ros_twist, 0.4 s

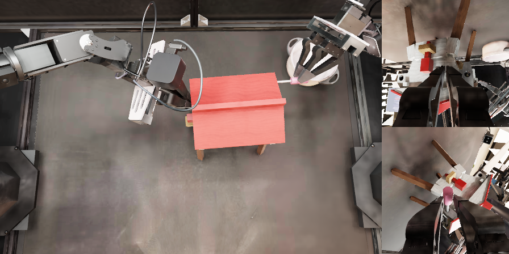R 219 -220 169, -65 45 -61, -70 -5 71, 12. L 169 10 162, -21 -74 -64, 96 -27 0, 0. Camera 4 -1 705, 20 1 -98, -1 -100 -1

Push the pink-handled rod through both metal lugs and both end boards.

right_twist: {linear: {x: 0.000, y: 0.000, z: 0.001}, angular: {x: 0.00, y: 0.00, z: 0.00}}
right_gripper: {position: 0.000}
left_twist: {linear: {x: 0.000, y: 0.000, z: 0.000}, angular: {x: 0.00, y: 0.00, z: 0.00}}
left_gripper: {position: 0.000}
